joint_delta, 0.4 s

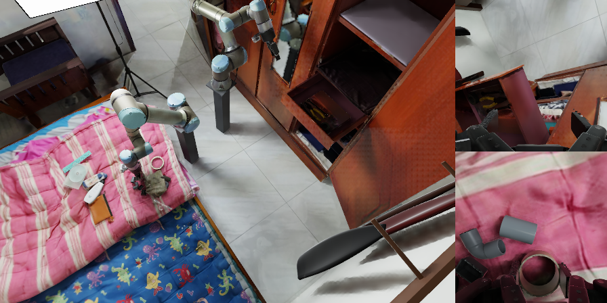R joints -16 -47 131 -175 -90 -151, 12 -651 18, 0 0 -100, -72 70 0, 49. L joints 78 -129 114 -110 -86 -66, 366 286 639, 58 -4 -82, -67 55 -50, 88. Camera 976 -817 1888, -30 33 -89, 75 66 -1

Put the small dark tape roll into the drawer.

R500473505521500500460 L500500500500500500499
